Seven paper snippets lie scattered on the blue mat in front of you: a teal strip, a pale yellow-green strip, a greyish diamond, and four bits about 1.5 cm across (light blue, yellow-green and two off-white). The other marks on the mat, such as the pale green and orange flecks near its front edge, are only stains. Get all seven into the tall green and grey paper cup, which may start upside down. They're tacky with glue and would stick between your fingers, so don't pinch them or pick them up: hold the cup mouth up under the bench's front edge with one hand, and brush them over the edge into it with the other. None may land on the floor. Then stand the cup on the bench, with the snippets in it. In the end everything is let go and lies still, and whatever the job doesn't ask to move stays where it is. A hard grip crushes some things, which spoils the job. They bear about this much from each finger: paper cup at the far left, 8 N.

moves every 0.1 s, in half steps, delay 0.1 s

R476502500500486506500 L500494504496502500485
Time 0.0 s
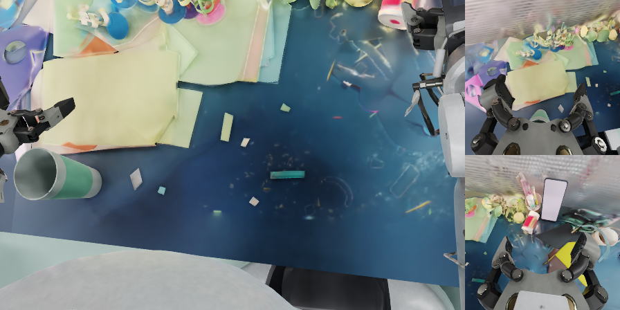C569 R509671326498560580600495506121e519664204 L369662306526553581594504467121e370652187

R452506499501472512500 L501486510492506499485
R434510498501456516500 L501480516494508498475
R418512497501446520500 L497480514494506500482
R416512499499444522500 L497482512492506501475
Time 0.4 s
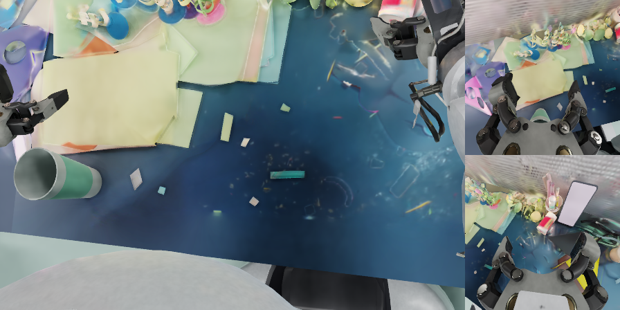C569 R496672324470557576594505533121e522664206 L369659308529557577593501463097e365652192

R414512499499444522500 L499480514492506501483
R412512502501442522495 L499480516492506501475e433476524
R410512500501442522495 L501482516494508498482e425466521
R412514500499442520500 L499486510492508501474
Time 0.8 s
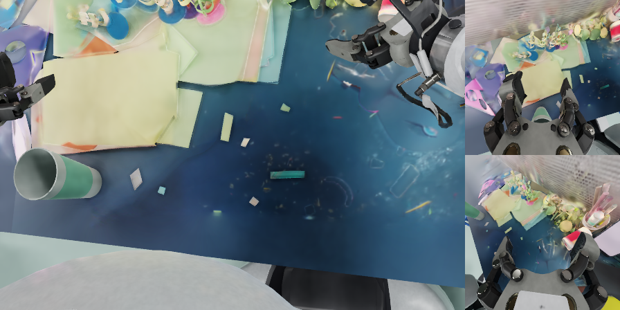C569 R477673321432548555569519570119e527663216 L369655310533561572591498459067e355650198

R408512498499442522500 L499486510490506501482
R410512498499442522500 L499482514492506501475e438462528
R411514494499442522500e617386645 L499482516492508501482e431450522
R417514487499448518500e665266706 L499488510490508503476
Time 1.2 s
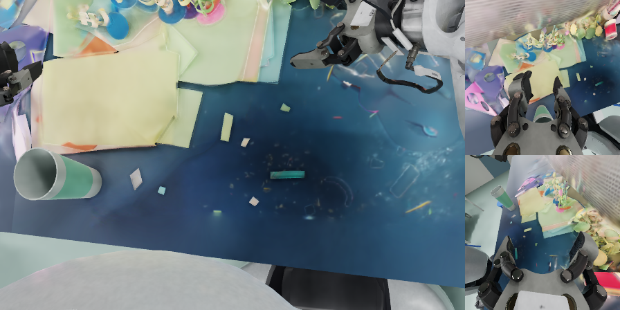C569 R458673318408532521530527591117e530657235 L369651313537565566589495455036e344644203

R463532484498458506500e629232708 L498492506496504500484
R493558488498454504500e483152766 L499490508496504500491e460460508
R530570498494464502500e415178740 L498494504e458454501
R543586507499480492495e398212701 L496502500
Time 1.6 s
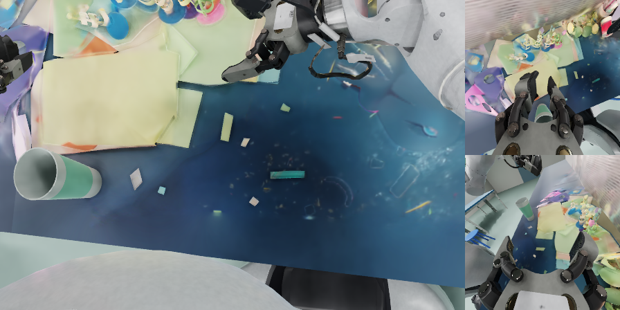C569 R433666310401516496501528596117e539640256 L370648315540567563587493452017e336637206

R558594528509494483495e396246665 L500506498
R551590539517508477500e402282628 Le485480491
R513574523523514479500e404326596 Le481476491
R478562497527514480500e412374568 L496504496
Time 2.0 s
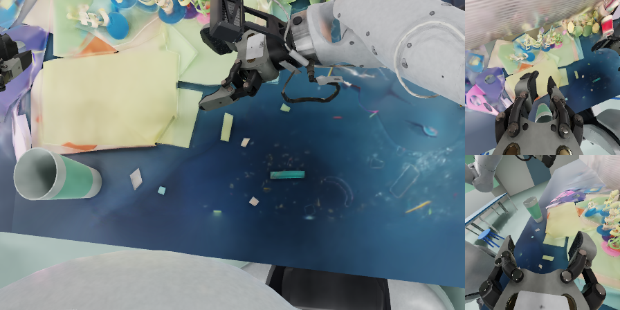C569 R423674304401513490494532595113e531622272 L370649315540568562587493452016e332633206

R450554471527512482500e430426538
R424538437515504489500
R405522428506504500500
R403520430504506500495 Le486480493
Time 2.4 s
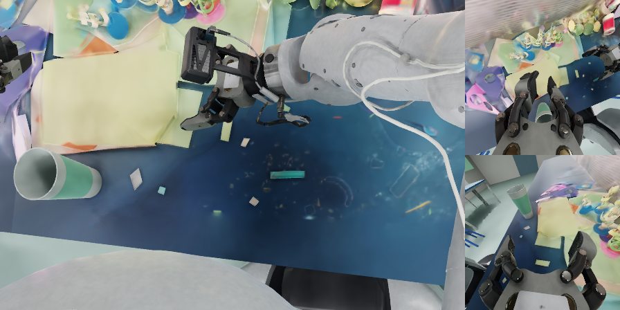C569 R412684299402522502506517598113e519610280 L369649315539568562587493452016e331632206

R401520430504506502495 Le486478493
R401518428504504502495e457552487
R401520428504506502500e455558481
R402516432504508504500
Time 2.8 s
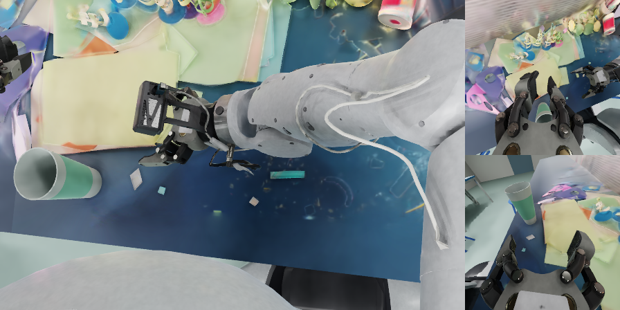C569 R392689287403522509512512599108e509618278 L369649315539568562587493452016e330630205

R401518430504506502500
R406518436504506502500
R410516438504506502500e441556460
R435512454e462546464
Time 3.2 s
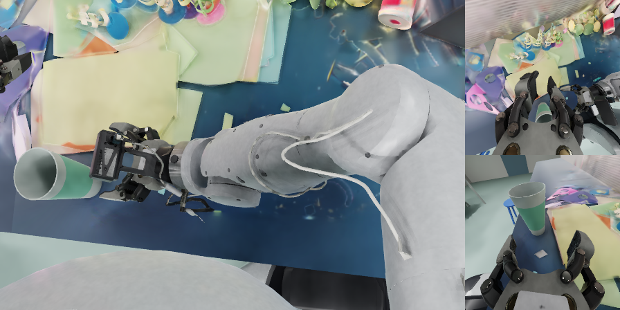C569 R373693275403521515517507598107e498627273 L369649315539568562587493452016e330630205

R456506469500504502500
R479506491
R492500493 Le496492496
Le496492496
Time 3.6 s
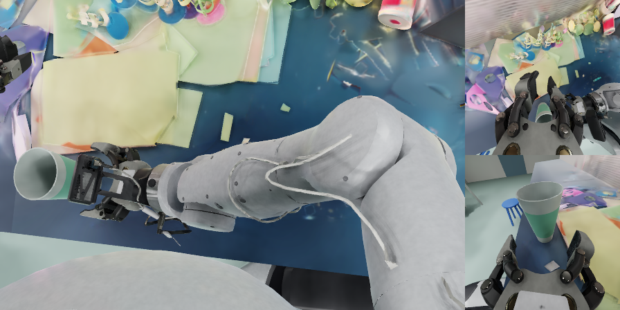C569 R365694270404520517519506598107e492633269 L369649315539568562587493452016e329629205

hold
hold
hold
R484504503500500500495
R468508504500500500495
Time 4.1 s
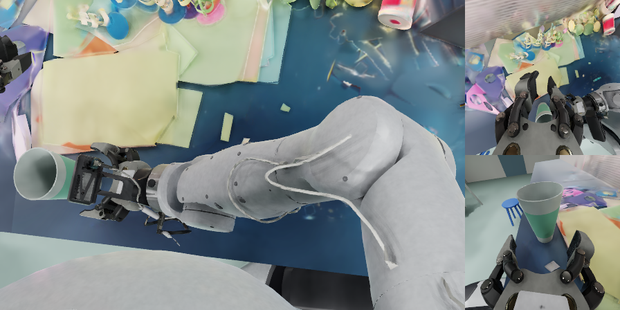C569 R365695270404520518519506598106e491633268 L369649315539568562587493452016e329629205

R452510503500500500495
R446510501500500500495
R442510502498500500495e453530453
R442510500498500500495e450532445
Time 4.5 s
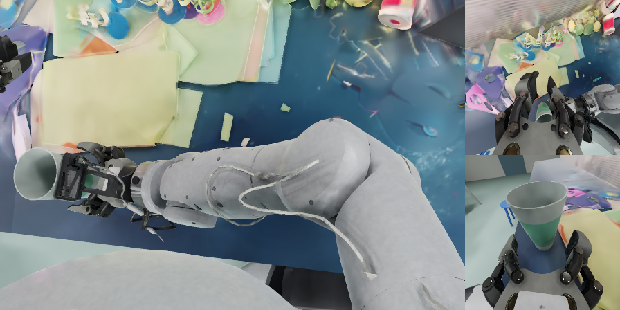C569 R356697271404521517518505598100e483635263 L369649315539568562587493452016e329628205

R454510503498502502495
R462506500500500502495
R478502499500500500495
R492500497500500500495
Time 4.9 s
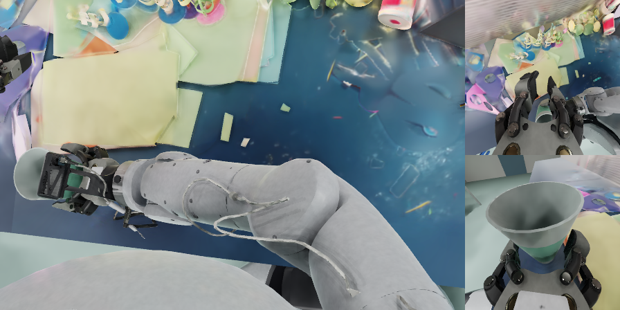C569 R348699272404520517519506598093e475639255 L369649315539568562587493452016e329628205

R498500498500500500495
R500502500500500500495
R500502500500500500495
R500500498500500500495
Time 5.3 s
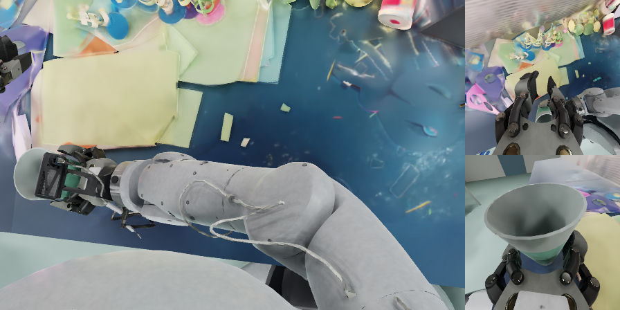C569 R347699272404520517519506598087e474639254 L369649315539568562587493452016e329628205

R500500498500500500495
R500500498500500500495
R500500500500500500495
hold
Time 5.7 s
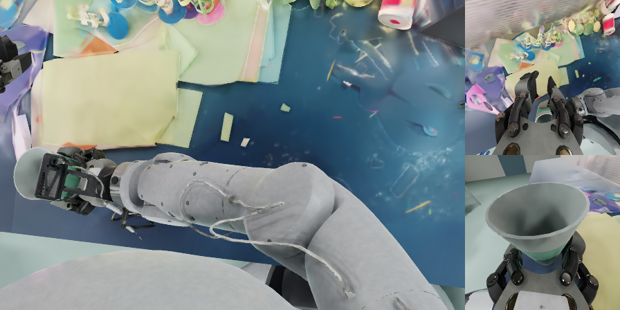C569 R347699272404520517519506598081e474639254 L369649315539568562587493452016e329628205

hold
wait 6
R510478497500500500495
R520454497500500500495
R556452498498502502495
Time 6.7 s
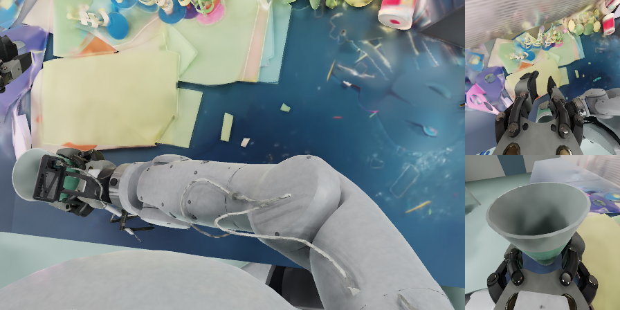C569 R348696271404521517519506598080e478638257 L369649315539568562587493452016e329628205

R588462502500506500508e615502551
R610482503500508498500e626512534
R615488505498512502500
R616498501498512500500
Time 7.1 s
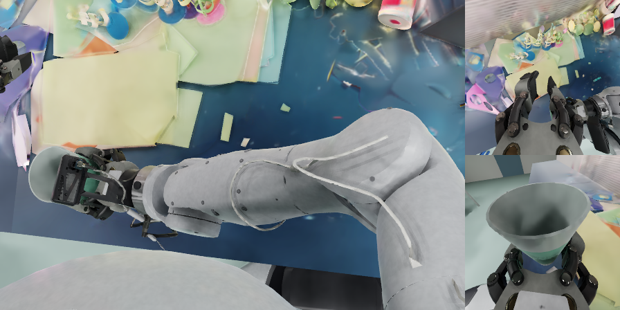C569 R365690270405520522523506597080e498638266 L369649315539568562587493452016e329628205

R616498497498510500500
R616498497500508500500
R618498497500510500500e611498481
R618498493500510500500e612500471
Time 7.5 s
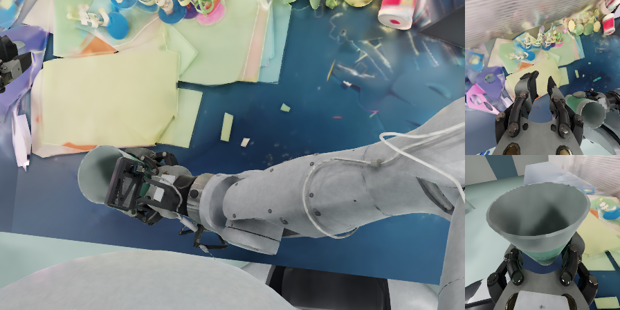C569 R388689269406520528530506595080e519636267 L369649315539568562587493452016e329628205

R616500491498512498500
R615500487500516498500
R615498481500520498500
R613500475498522498500e594494436
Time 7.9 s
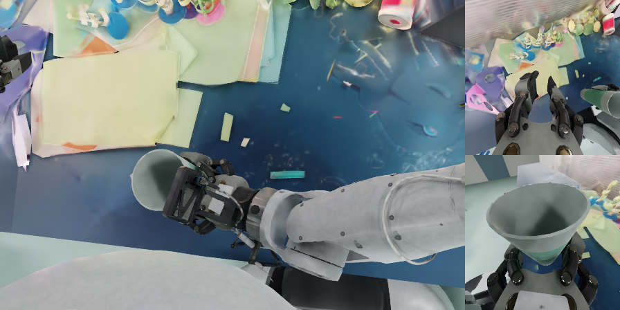C569 R410688267410520538539506592080e540635260 L369649315539568562587493452016e329628205

R610500471498522500500e592494426
R612502471496522498500
R612504467496522498500
R610502461498522498500
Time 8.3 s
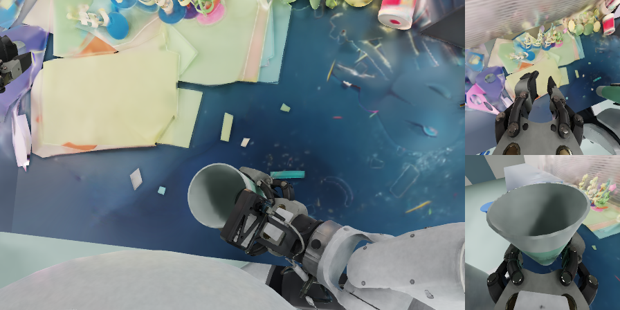C569 R432687262416520551553506585080e557632247 L369649315539568562587493452016e329628205

R607504455498522498500
R603502447498526498500e556478406 L529520488496508500500
R600504440496528496500e548480403 L559538476490514503500
R596504432494532498500 L582554465484522505500
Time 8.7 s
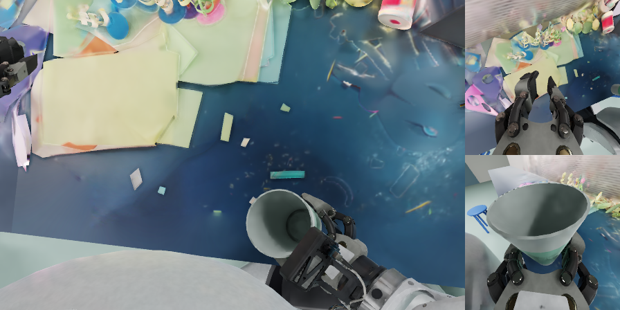C569 R452687254426521564567506574080e568628232 L373652313541569559586492449016e329628206

R590502428496534498500 L590556462484526505500
R583506415496534498500 L592558462484524505500
R579506411496534498500 L594558462484524505500
R577514411494534498500e501506418 L594558462484526503500
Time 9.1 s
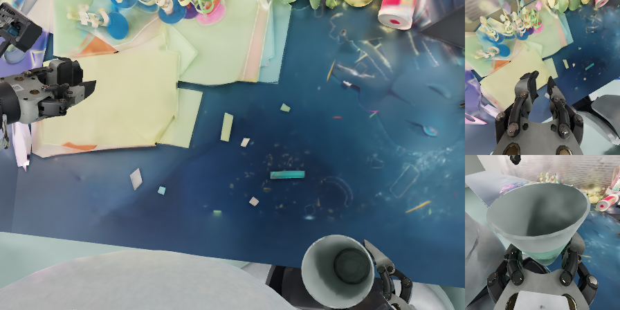C569 R470686241445521581583506555080e572627217 L390664306547577543577488437016e327627212

R575516411494534498500e496506410 L594556462484526503500
R563552424494526496500 L592556464484526505500
R546582437496516496500 L596556464486526505500
R522600469500508498500 L596556464486524503500
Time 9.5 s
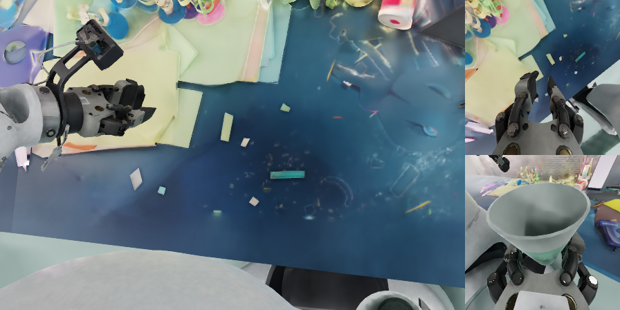C569 R484693227464523590593506536080e570630203 L408676298550583525565483426016e331632223

R503608488e457548455 L598556462484524503500e546538561
R496610500e453546451 L596556464484526503500e548530565
R502612498 L592556464484526503500
R498612498 L594556464484526503500
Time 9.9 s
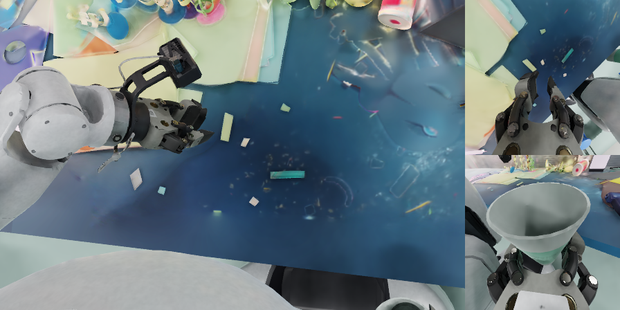C569 R486714224465524591594507534080e561640195 L427688290550586506552475419016e341641234

R496612502 L596556464484526505500
R494606502e416552463 L594554464484524505500e568518564
R494602504e403550462 L592554464484524503500e566508566
R502580498 L557554480492518502500
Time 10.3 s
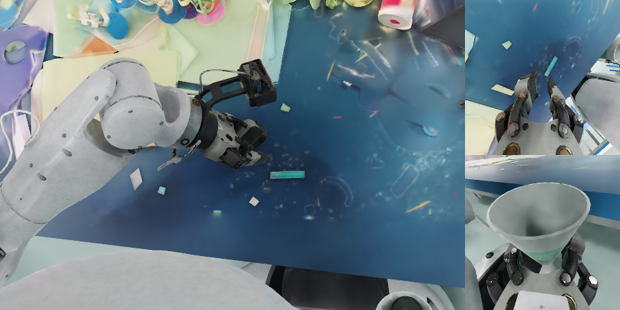C569 R486737225465523591594507535080e547651191 L446700282547587487539466414016e355647244

R498554498 L529552490496508502500
R496526500 L508532498
R496508504 L504508498e499494510
R500500504 L502498502e495492510
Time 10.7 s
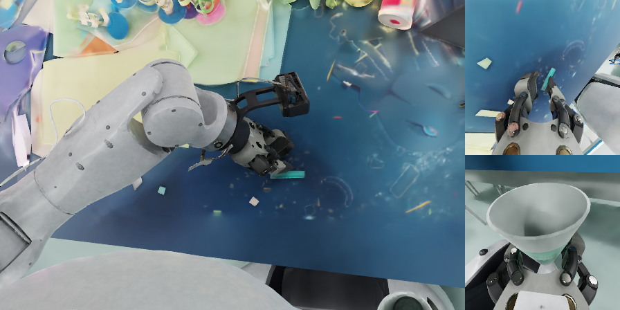C569 R486746224465524591594506534080e535657188 L452708280545587481535463414016e361648248

hold
hold
hold
hold
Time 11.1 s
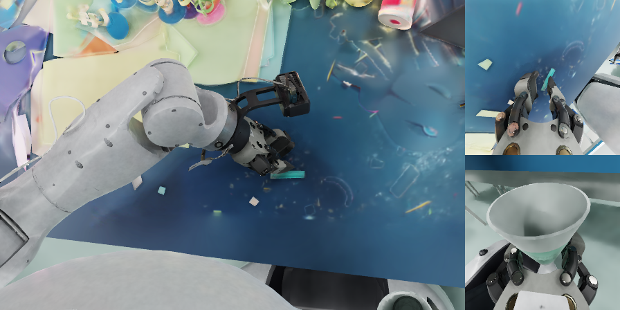C569 R486746224466524591594506534080e535657189 L452708280545587482534464413016e361648249

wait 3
R491500521500494500500 L502504500
R483500543500488500500 L502508500
R463498550500482500500 L500508500
R447498545500478500500 L500506498e491488513
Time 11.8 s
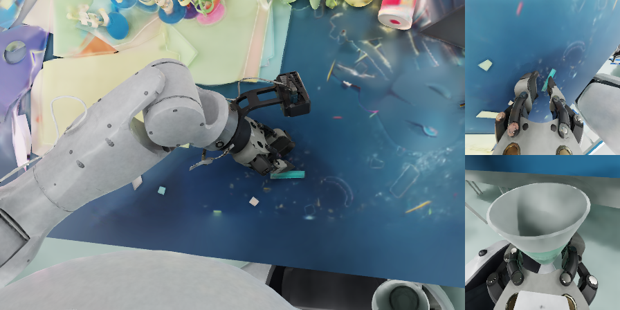C569 R483747229461524589592506539080e537657192 L452709281545587482534464413016e361647249

R432496528502478502500e503502516 L502504498e489486517
R427496515502480502500e492506506 L496504502
R424498507498484502500 L498504502
R418496507500482502500 L498506500
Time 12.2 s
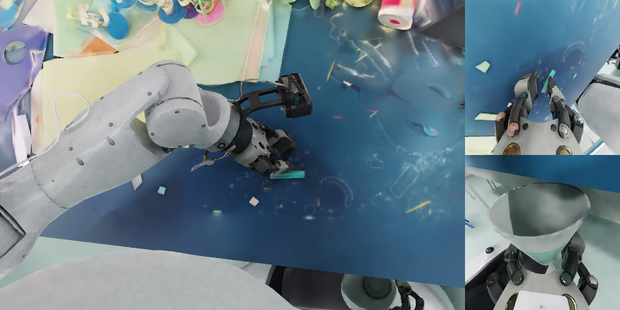C569 R470747233448524582585506553080e538658196 L452709280545587482534464413016e360646251

R430496506502484502500 L498504500
R444496504500486500500 L498504500e493488512
R470498500500492500500 L498504500e493488512
R490496501 L494504502
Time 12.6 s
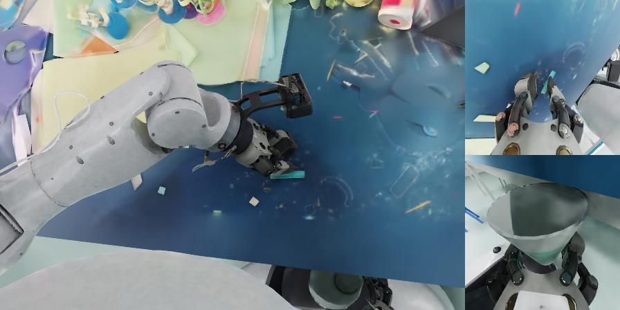C569 R458746234440524576579506561080e536659199 L452710280546587481534464413016e360645252

L496504500
L496504500
R498500496 L496504500
L498504500
hold
L498502500
hold
L498500500
L498498500
L507498478
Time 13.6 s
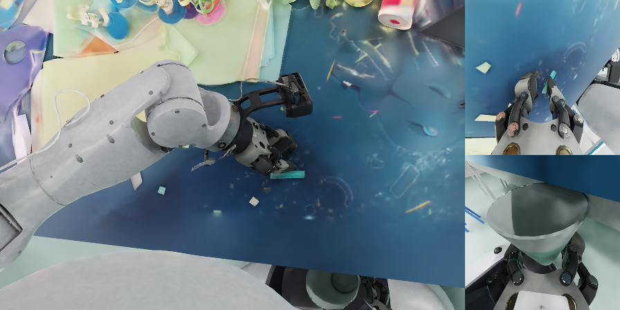C569 R457746234439523576579506562080e536659199 L452710281545587482534464413015e359645253

L515498457
L526498434
L527498426
L529498422
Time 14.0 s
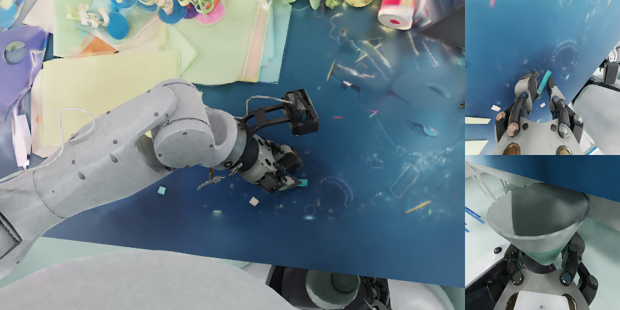C569 R457746234439523576579506562080e536659199 L455710272545588482535465413015e359646250

L529498424
L531498424e503510486
L533498422
L531498422
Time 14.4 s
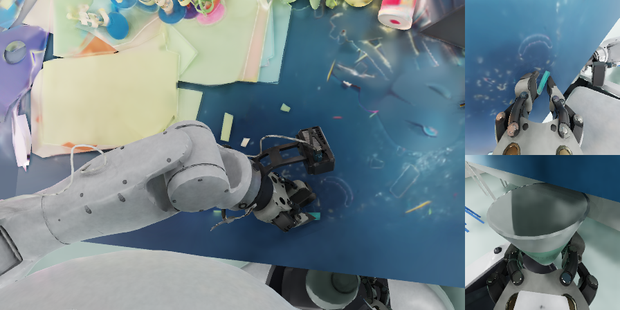C569 R457746234439523576579506562080e536659199 L460710258545588483536465413015e359648246

L531498422
L531498422
L529498422
L524498434
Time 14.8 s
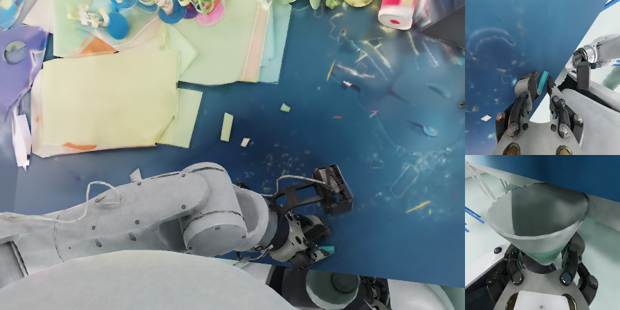C569 R457746234439523576579506562080e536659199 L466710244545588483535465413015e362651242

L519498447
L512498469
L507498482
L504490496
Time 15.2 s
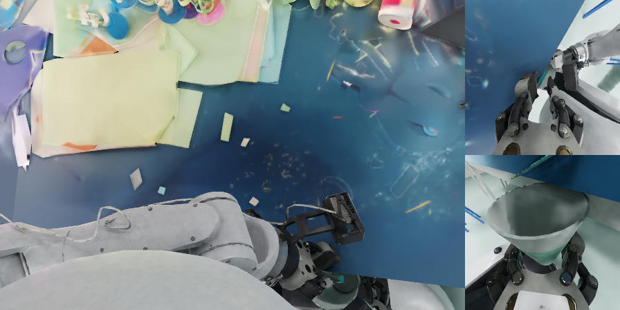C569 R457746234439523576579506562080e536659199 L468710236545588482535464413015e363653240

L502484500
L485472521500488498500
L465464542502474498500
L447474555502464498500
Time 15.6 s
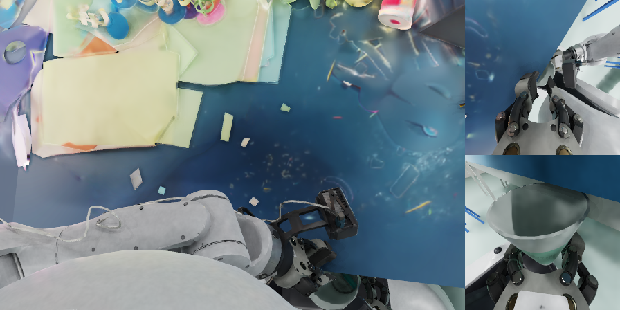C569 R457746234439523576579506562080e536659199 L466706239546588485540464416015e360652239

L438484560500462498500
L432492566500460500500
L432496568500460500500
L432498566500460498500
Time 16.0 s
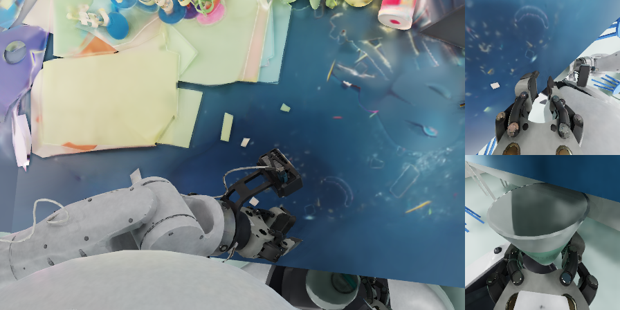C569 R457746234439523576579506562080e536659199 L453704253549587499562465430015e348646233

L432498566500458500500
L436500562500460500500
L442500560500464498500
L462518536500478500500
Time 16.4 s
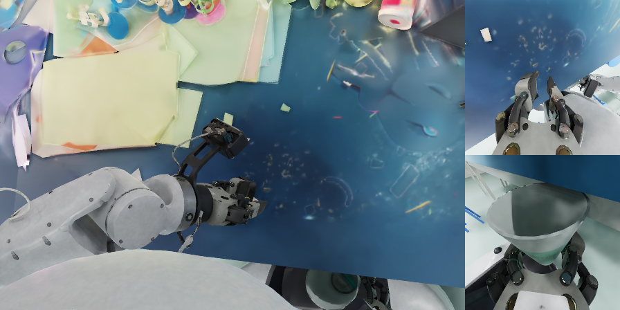C569 R457746234439523576579506562080e536659199 L440704267547587513580464451015e340641227

L485536515500492500500e507510480
L498530500e511512483
L502516500
L506504502
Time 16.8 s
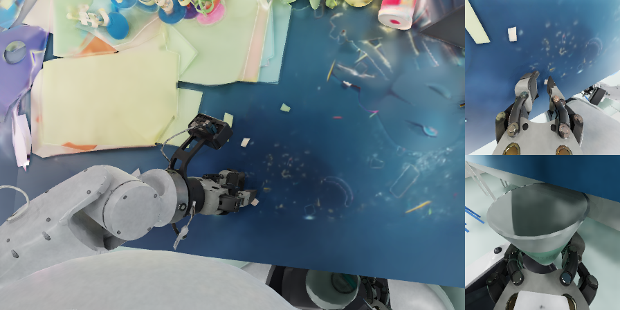C569 R457746234439523576579506562080e536659199 L435709270546588516583464457015e339641224

L506502500
L506502500
L504502498
L502502498
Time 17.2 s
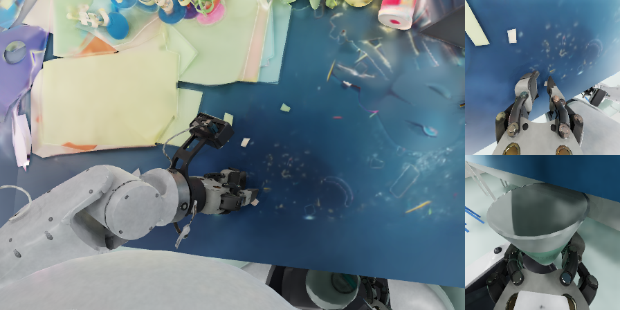C569 R457746234439523576579506562080e536659199 L436710270546587516583464457015e340642223

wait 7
L502500498
L502498498
L519498489
L535498480500504500500
L550498469498514498500
L552498469498522498500
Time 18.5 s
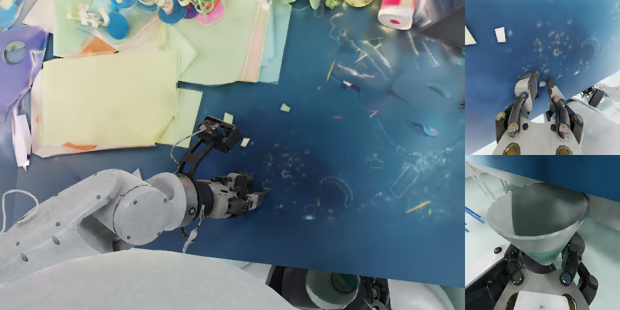C569 R457746234439523576579506562080e536659199 L440710268546587515582465455015e342644224

L550498469500526498500
L548498467502526500500
L548498463500526500500
L548498459500528498500
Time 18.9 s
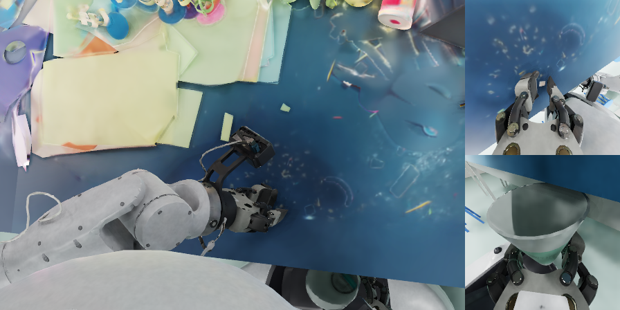C569 R457746234439523576579506562080e536659199 L449710261548587507573465441015e347647229

L546498459500530498500
L543498455500530500500
L543498451500530500500e535518510
L543498445500532498500e537518508
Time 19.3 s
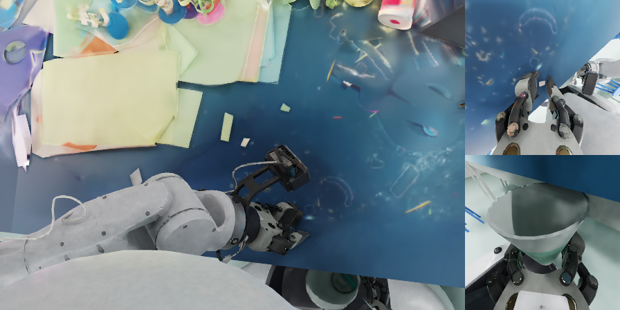C569 R457746234439523576579506562080e536659199 L458710252548588497559465427015e353650233

L540498439500530498500
L536498440500530500500
L527498450498522500500
L520498463500514498500
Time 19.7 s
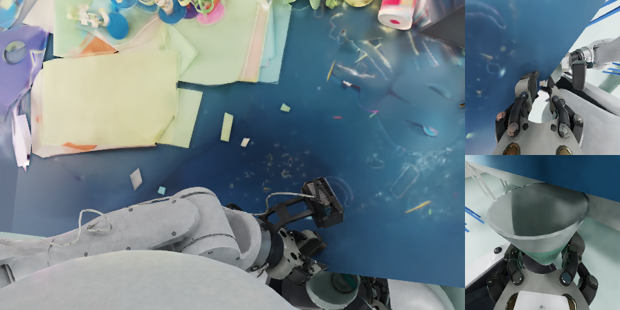C569 R457746234439523576579506562080e536659199 L464710240546587486543464417015e359653234

L513498479500508498500
L509496487
L504490498
L502484502
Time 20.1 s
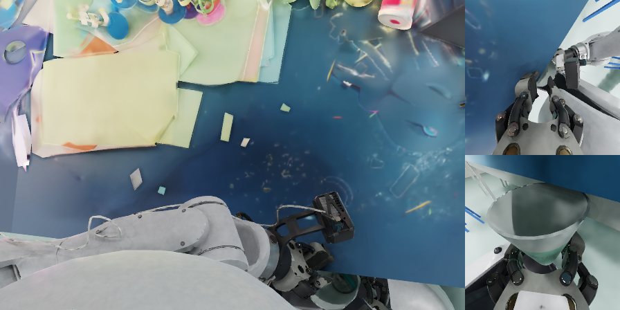C569 R457746234439523576579506562080e536659199 L466710236546587484538464415015e361653235

L498470532
L490462563502504498500
L488472593504508498500
L484484603502508500500
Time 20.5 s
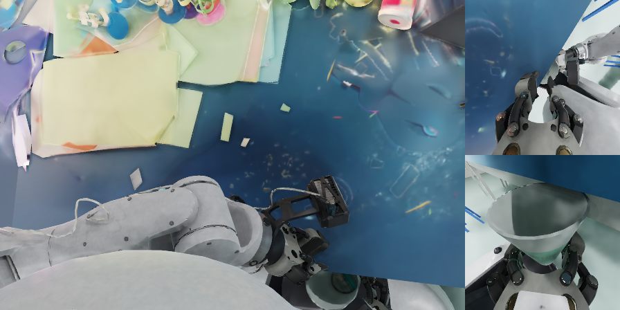C569 R457746234439523576579506562080e536659199 L465705243546587482536463414015e360652239

L481494611502506500500e502474560
L485494611502506498500e504472562
L481498611502506500500
L481496609502506500500
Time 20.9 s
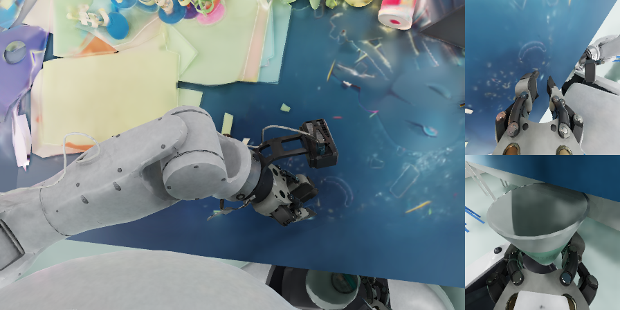C569 R457746234439523576579506562080e536659199 L460704264545587479530463412015e361647250

L483494607502506500500
L485494609502506500500
L485496609502506500500
L485494607502506500500e528460560
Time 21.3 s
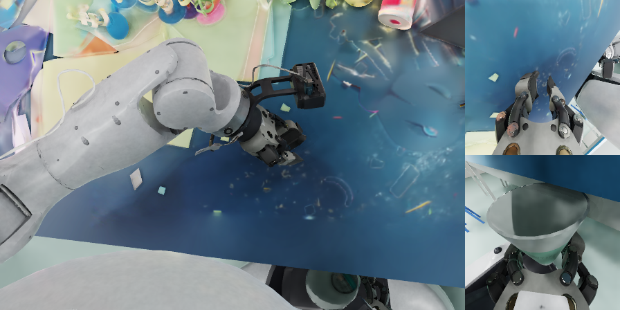C569 R457746234439523576579506562080e536659199 L456704285543587477526464410015e365642259

L486494603502506500500e532456560
L484496603502506500500
L492516565
L500532530
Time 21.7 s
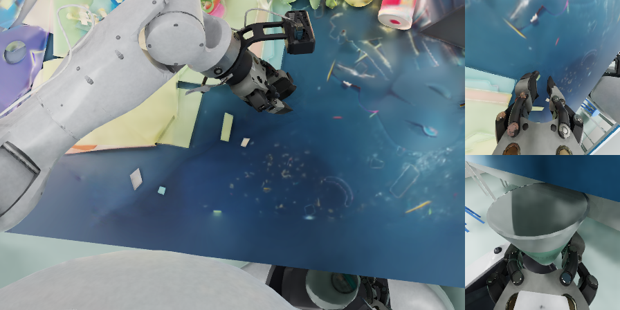C569 R457746234439523576579506562080e536659199 L452705305542587476522464409015e371636269

L504528506
L506516500
L506508498e503490510
L506504496e499488510
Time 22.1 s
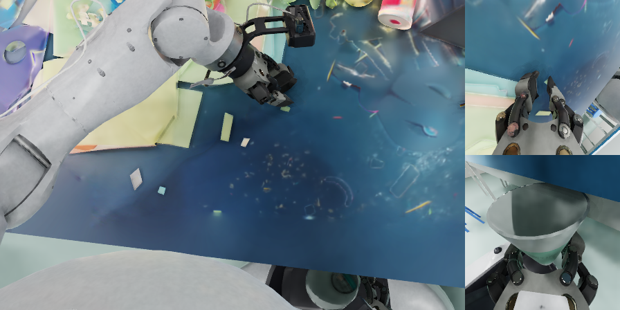C569 R457746234439523576579506562080e536659199 L452710307543587476522464409015e375636270

L498502500
L498502502
hold
hold
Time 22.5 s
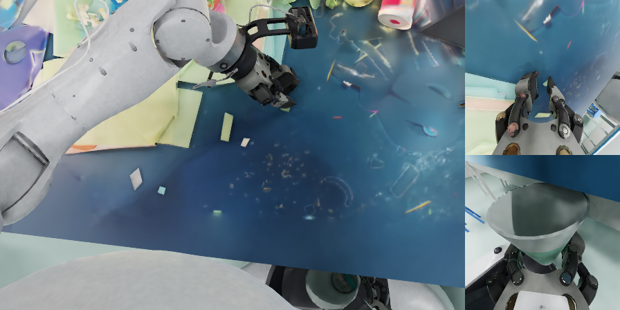C569 R457746234439523576579506562080e536659199 L452710307543587476521464409015e374635271

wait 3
L500498500
L505498478
L509500457
L516500437
L518498431
L517498425
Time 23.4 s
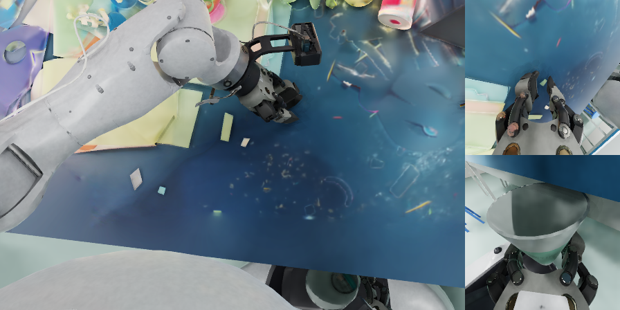C569 R457746234439523576579506562080e536659199 L454710299542588476523464409015e371637268

L517500425
L519500427
L519498427
L519498425
